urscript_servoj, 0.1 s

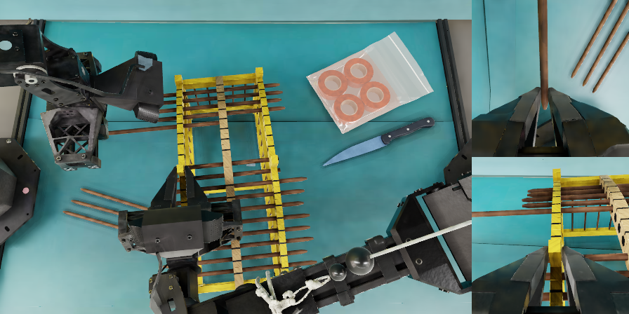R joints 22 49 -38 -69 99 107, -4 85 190, 94 12 -31, 11 -99 -4, 9. L joints 15 -16 33 0 73 10, 66 213 171, -1 1 -100, -99 -10 1, 4. Camera -135 6 694, 29 1 -96, 0 -100 -1
servoj([0.3774, 0.8545, -0.6564, -1.2052, 1.7236, 1.8728]) # right
rq_move(217) # right
servoj([0.2653, -0.2735, 0.5731, -0.0040, 1.2815, 0.1676]) # left
rq_move(237) # left

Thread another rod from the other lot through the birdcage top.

servoj([0.3758, 0.8710, -0.6487, -1.1879, 1.7194, 1.8742]) # right
rq_move(255) # right
servoj([0.2601, -0.2472, 0.5493, -0.0039, 1.2786, 0.1654]) # left
rq_move(255) # left
